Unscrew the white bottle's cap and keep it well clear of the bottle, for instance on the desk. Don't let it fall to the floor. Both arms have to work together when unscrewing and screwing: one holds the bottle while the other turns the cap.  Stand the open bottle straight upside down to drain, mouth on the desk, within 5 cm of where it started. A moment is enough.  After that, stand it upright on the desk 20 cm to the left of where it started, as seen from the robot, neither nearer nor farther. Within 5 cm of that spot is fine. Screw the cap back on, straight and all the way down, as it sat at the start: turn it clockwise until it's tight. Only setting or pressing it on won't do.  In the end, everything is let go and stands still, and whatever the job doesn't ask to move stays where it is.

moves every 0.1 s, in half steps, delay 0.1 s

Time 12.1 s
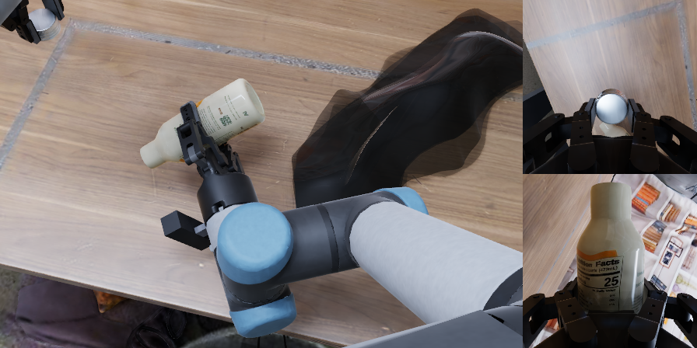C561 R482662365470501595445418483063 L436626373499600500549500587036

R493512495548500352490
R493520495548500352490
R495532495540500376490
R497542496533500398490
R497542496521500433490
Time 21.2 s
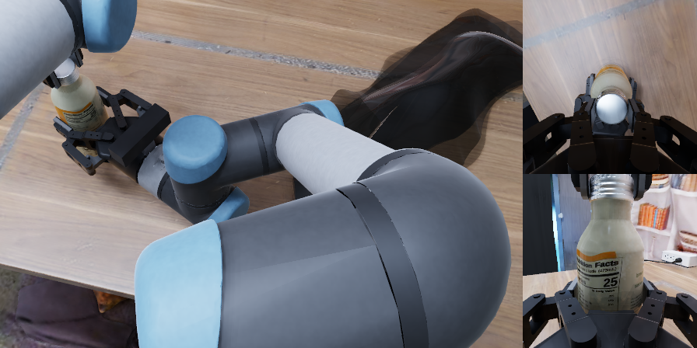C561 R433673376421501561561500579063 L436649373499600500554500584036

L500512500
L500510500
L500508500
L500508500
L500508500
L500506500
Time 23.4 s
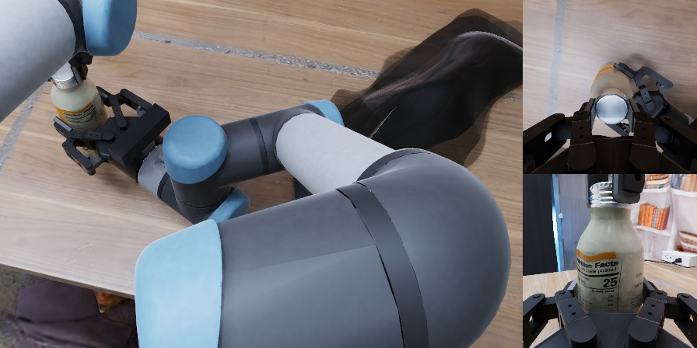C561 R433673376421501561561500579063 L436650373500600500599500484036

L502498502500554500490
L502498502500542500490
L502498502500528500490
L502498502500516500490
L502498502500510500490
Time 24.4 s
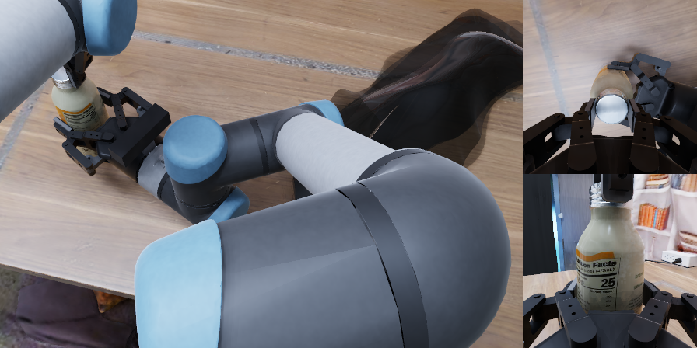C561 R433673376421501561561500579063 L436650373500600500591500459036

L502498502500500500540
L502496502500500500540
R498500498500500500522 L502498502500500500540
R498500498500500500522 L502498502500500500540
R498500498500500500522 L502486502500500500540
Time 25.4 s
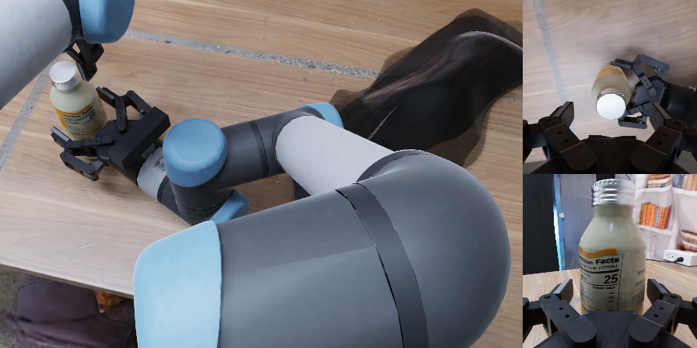C561 R433673374420501561561500580085 L436643373500600500591500459085

R593478436 L500382500
R604466430 L500400498
R592462439 L500430498
R578462450 L500456498
R553470467 L500474498
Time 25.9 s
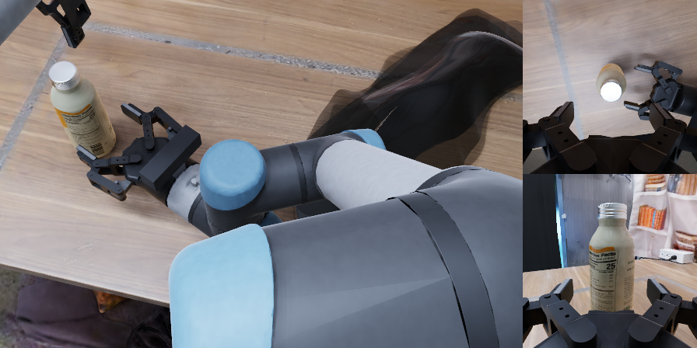C561 R446670365420501560560500580085 L436629373500600500591500459085

R533478483 L500484500
R521484494 L500488500
R512488500 L500492500
R509490502 L500492500
R507490505 L500494498
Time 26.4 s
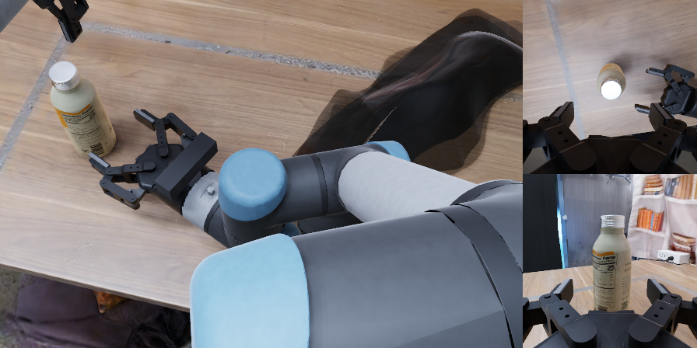C561 R449669362420501560560500580085 L436628373500600500591500459085

R507492505 L500494498
R507492505 L500494498
R507492505 L500494498
R507492505 L500494498
R505492505 L500494498
R505492505 L500496500
R505494505
R503496504
R503496504
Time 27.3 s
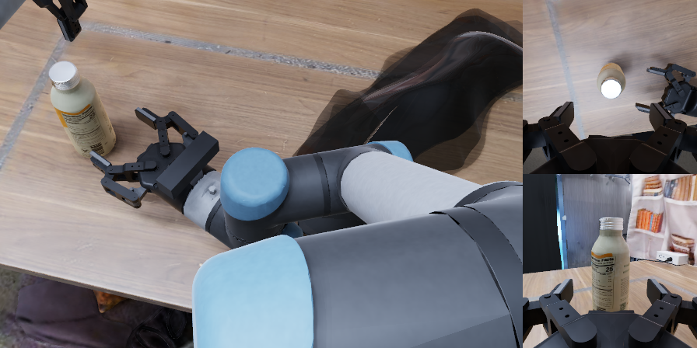C561 R450668362421501561561500579085 L436627373500600500591500459085

hold
hold
hold
hold
hold
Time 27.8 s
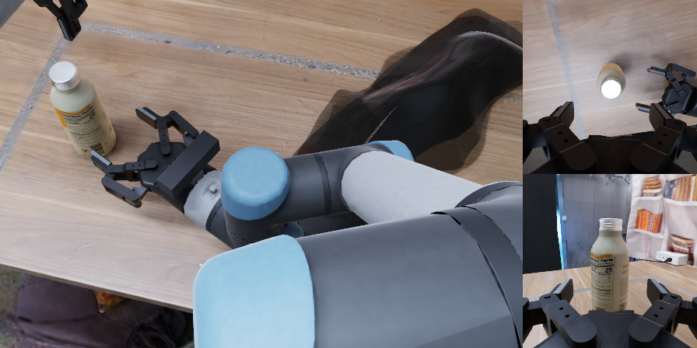C561 R450668362421501561561500579085 L436627373500600500591500459085

hold
hold
hold
hold
hold
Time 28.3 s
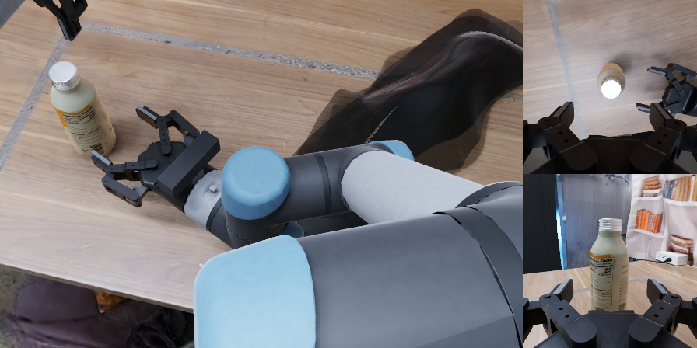C561 R450668362421501561561500579085 L436627373500600500591500459085

done
